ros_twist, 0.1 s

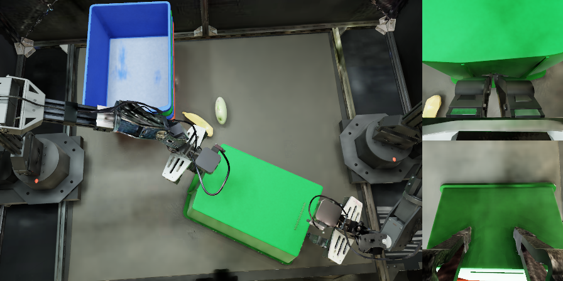R -204 -241 104, 30 49 -82, -87 50 -2, 54. L -46 35 98, -25 -38 -89, -84 54 0, 0. Camera -285 9 1061, 31 -1 -95, -6 -100 -1

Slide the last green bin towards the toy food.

right_twist: {linear: {x: -0.039, y: -0.018, z: 0.005}, angular: {x: 0.02, y: -0.02, z: -0.44}}
right_gripper: {position: 0.054}
left_twist: {linear: {x: 0.031, y: -0.102, z: 0.008}, angular: {x: -0.01, y: 0.01, z: -0.48}}
left_gripper: {position: 0.000}
